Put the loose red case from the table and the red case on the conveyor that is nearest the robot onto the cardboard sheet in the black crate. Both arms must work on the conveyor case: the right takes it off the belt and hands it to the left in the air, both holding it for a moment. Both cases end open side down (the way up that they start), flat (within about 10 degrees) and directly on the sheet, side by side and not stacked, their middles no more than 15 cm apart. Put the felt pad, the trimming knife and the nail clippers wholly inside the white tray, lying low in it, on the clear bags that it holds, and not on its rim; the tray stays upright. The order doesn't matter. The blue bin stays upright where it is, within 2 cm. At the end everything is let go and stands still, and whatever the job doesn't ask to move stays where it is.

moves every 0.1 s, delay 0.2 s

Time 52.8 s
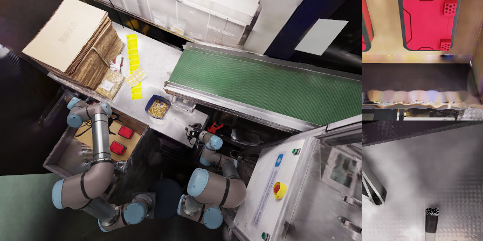C576 R509836321445570545437500423036 L398799310567567466545500589087

R500511499499500500464
R500506500499500500464
R500503500499500500464
hold
R500501500500500500473
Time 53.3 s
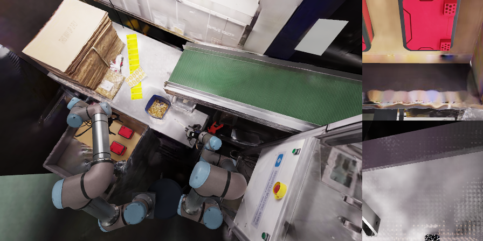C576 R509841320445571545437500423032 L398799310567567466545500589087

R500500500500500500488
R500500500500500500489
R500500500500500500489
R500487500
R500474500
R495456511501509501490
R490441523502519501490
R482442539503532502490
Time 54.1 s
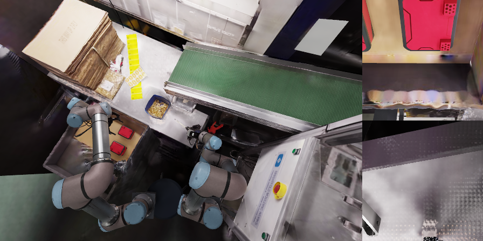C576 R509840321445571544436499423012 L398799310567567466545500589087

R476446552504543502490
R472458561506551503490
R470467566507555503490
R468481568508557503490
R468491568508558503490
